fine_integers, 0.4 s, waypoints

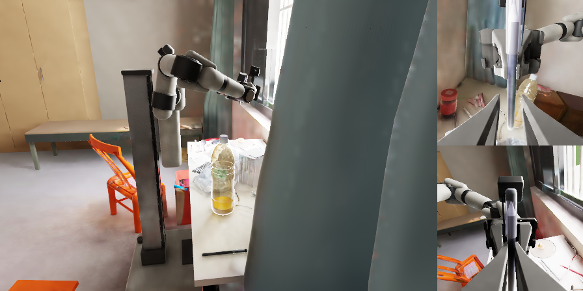R 345 2 440, 1 100 0, 97 -1 -26, 7. L 336 14 403, 1 -100 6, -97 0 26, 24. Camera 46 -1248 614, 13 93 -34, 99 -14 0
34484,179,43951,-13260,-10066,-10208,731,33584,1382,40274,12843,-9710,10471,2402

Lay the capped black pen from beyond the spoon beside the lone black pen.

34227,-1398,43915,-13444,-9969,-10180,0,33580,2193,40170,12854,-9764,10428,2436
